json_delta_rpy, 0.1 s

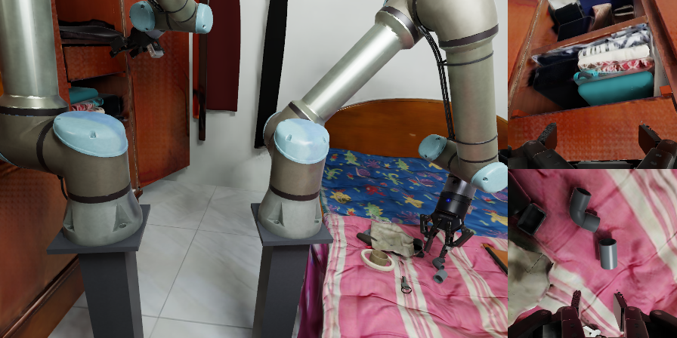R 7 -665 84, -31 33 -89, -91 -38 17, 38. L 633 290 508, 46 68 -57, -83 56 0, 88. Camera -568 8 591, 90 -19 -40, -17 -98 8

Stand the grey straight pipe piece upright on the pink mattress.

{"right": {"position": {"x": -3.0, "y": -7.4, "z": -8.7}, "rotation": {"roll": 1.0, "pitch": 0.1, "yaw": 1.4}, "grip": 0.42}}
